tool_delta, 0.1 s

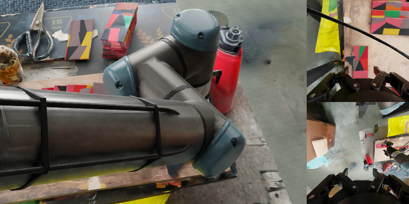R 370 301 377, 0 87 49, -100 -1 1, 87. L 64 677 439, 0 100 0, -14 0 99, 88. Camera 716, 0 78 63, 100 0 0

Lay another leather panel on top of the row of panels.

R500500500500500500501 L498500500500499501500
